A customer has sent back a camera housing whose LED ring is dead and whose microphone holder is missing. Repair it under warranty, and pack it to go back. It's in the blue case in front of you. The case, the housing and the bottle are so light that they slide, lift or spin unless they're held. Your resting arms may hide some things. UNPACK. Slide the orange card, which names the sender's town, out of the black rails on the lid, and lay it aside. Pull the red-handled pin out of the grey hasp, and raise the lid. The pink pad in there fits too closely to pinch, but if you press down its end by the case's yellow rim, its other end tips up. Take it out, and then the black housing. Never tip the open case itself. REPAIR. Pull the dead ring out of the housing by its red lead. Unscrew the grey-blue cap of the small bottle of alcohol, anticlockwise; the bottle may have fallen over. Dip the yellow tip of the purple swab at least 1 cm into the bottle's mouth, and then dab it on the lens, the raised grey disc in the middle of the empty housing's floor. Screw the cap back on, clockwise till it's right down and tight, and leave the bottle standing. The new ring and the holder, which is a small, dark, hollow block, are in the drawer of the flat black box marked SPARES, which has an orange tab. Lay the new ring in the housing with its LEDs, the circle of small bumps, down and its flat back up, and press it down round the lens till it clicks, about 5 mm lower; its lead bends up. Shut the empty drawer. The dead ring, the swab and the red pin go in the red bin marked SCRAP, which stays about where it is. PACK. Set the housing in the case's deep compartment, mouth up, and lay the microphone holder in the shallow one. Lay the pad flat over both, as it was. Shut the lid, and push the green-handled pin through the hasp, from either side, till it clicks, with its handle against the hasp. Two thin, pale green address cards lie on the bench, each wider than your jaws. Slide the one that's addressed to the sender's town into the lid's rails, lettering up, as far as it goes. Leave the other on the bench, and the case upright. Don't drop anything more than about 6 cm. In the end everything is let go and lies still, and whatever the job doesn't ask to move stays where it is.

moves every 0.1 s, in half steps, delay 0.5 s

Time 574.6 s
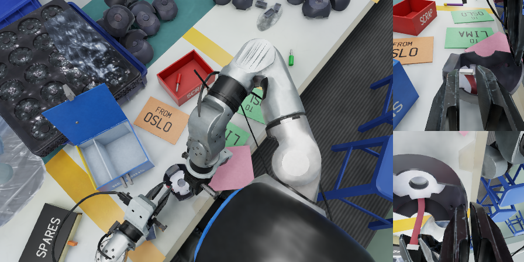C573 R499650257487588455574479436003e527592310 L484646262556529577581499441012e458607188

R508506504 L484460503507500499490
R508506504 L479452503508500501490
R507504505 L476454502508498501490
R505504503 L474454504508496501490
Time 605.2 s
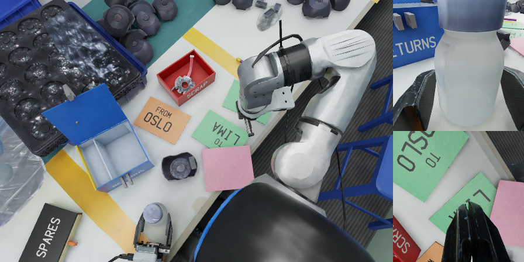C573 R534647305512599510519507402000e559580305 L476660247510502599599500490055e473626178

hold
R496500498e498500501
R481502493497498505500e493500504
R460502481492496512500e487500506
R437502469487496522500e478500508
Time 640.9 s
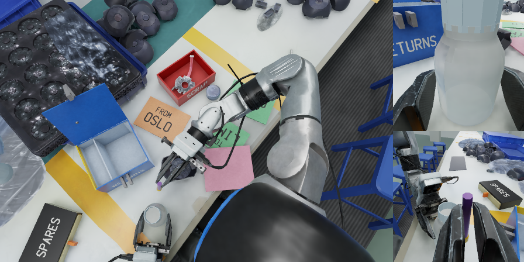C573 R483631264437515424422494563008e550604311 L476661247510503599599500490055e473626178

R502504506
R504506505
R503506503
R503506503
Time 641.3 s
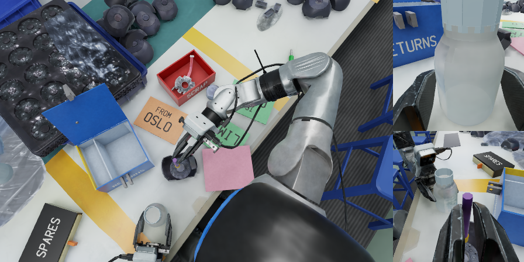C573 R489635273436526427425499566008e557601309 L476661247510503599599500490055e473626178

R503504503
hold
hold
hold
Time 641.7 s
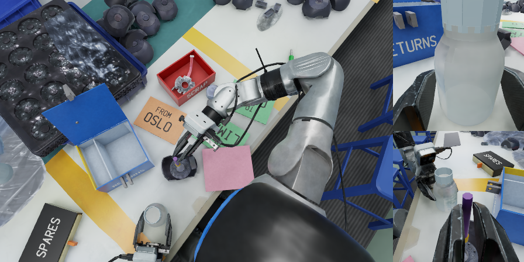C573 R489635274436526428425499566008e558601309 L476661247510503599599500490055e473626178

hold
R500512500
R500524500
R500530500
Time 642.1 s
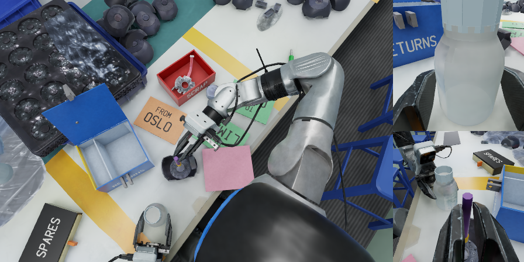C573 R489636274436527428425500566008e558601309 L476661247510503599599500490055e473626178

R502530499
R502526499
R502524499
R502520499
R503518497
R503518497
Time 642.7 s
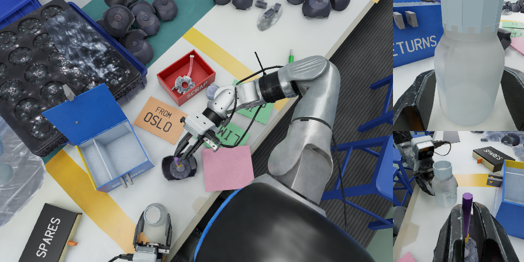C573 R489640274436526428425500567008e557604309 L476661247510503599599500490055e473626178

R502518496
R500516497
R503514497
R503512497
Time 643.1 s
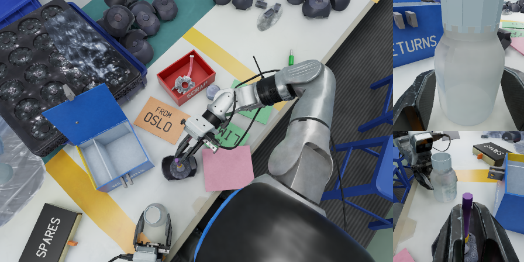C573 R489643274436527428425500567008e556607309 L476661247510503599599500490055e473626178

R502512496
R502512496
R503512495
R503512495
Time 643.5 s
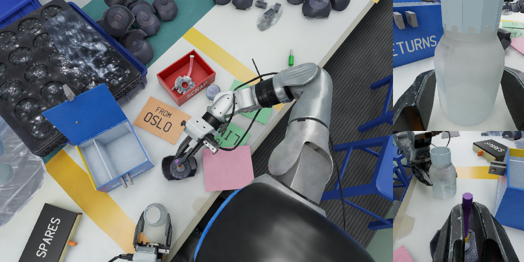C573 R489646275436527428426500567008e556609308 L476661247510503599599500490055e473626178

R503512495
R502512496
R502512496
R502512496
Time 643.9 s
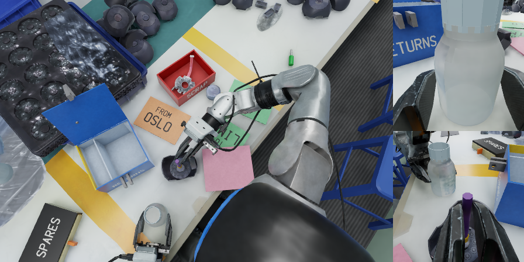C573 R489648275435527428426500567008e556610308 L476661247510503599599500490055e473626178

R505514496
R505514496
R505512496
R505512496
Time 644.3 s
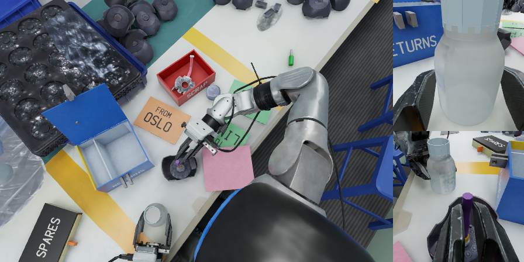C573 R489649275435526428426500567008e555611308 L476661247510503599599500490055e473626178

R505512496
R505512496
R505512496
R506512498
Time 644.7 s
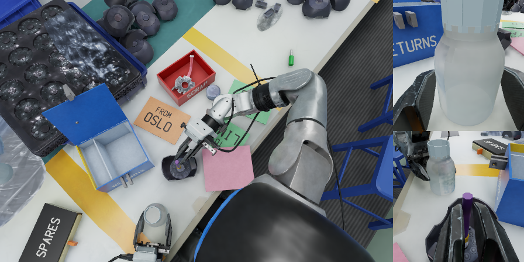C573 R488649275435524428426499567008e555612308 L476661247510503599599500490055e473626178

R506512498
R506510498
R504510499
R504510499
R504510499
R503508497
R503508497
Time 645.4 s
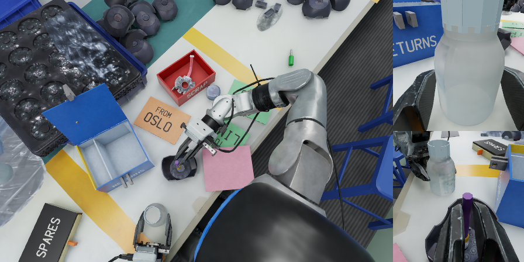C573 R488649274435524428425498567008e555613308 L476661247510503599599500490055e473626178

R504510499
R504510499
R504508499
R504508499
R510508499
R516508500
R516508500
R513508500
R509496498
R507484499
R507474499
R502466499
R496454495
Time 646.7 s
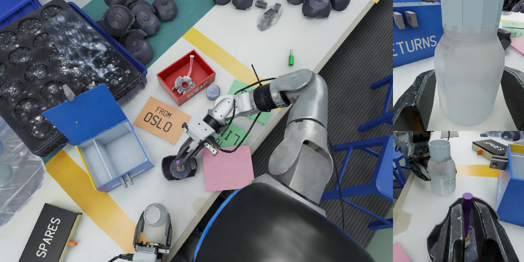C573 R489649274435524428426498567008e556612308 L476661247510503599599500490055e473626178

R493450495497500505492
R492450496497500505492
R492450499498500507492
R492460499498500507492
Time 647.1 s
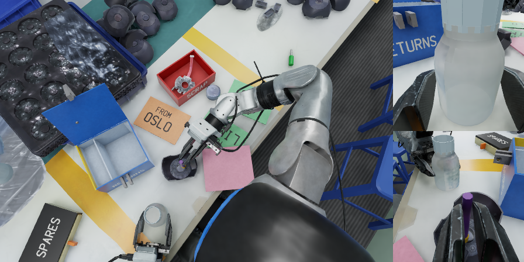C573 R491648275437529428425501566008e557608308 L476661247510503599599500490055e473626178

R493472498498500507492
R493480498498500507492
R494482500498500507492
R494484500500500506492
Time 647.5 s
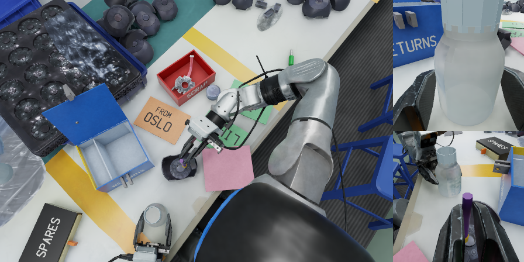C573 R492643274437529428425502566008e558605309 L476661247510503599599500490055e473626178

R494484500500500506492
R494486500
R496492501
R497496500
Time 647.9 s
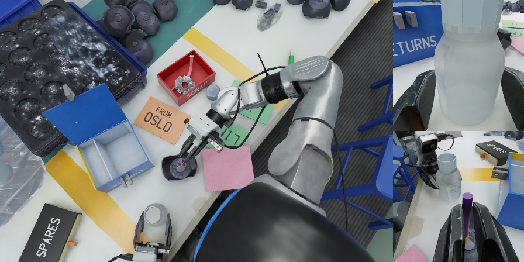C573 R491641274437529428425502566008e558603309 L476661247510503599599500490055e473626178

hold
hold
hold
hold
